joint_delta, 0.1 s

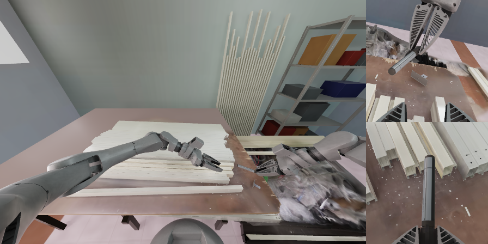R joints -95 -76 36 -99 24 -17 69, 392 -408 95, 22 45 -86, 90 -43 0, 16. L joints 4 39 69 -97 -48 23 -47, 399 -171 136, -18 -89 -42, -97 8 25, 40. Base. Camera 52 26 652, 84 0 -54, 0 -100 0

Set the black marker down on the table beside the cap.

R500500500500500500500484 L408417610557509445538502 B500500500
